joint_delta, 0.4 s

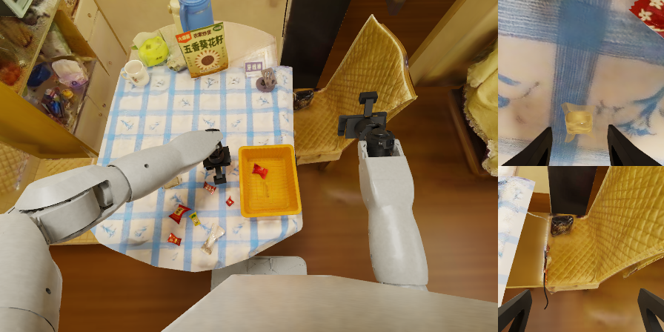R joints 5 -8 -1 98 1 -41 0, 601 -292 239, 79 -10 -61, -1 -99 15, 89. L joints 40 33 -83 -65 -57 -29 48, 516 178 18, 0 0 -100, -21 98 0, 45. Torso joints -111. Base. Head 0 69. Camera 159 58 932, 36 0 -93, 1 -100 0

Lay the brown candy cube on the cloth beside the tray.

L499498499502499500500499 B500500500
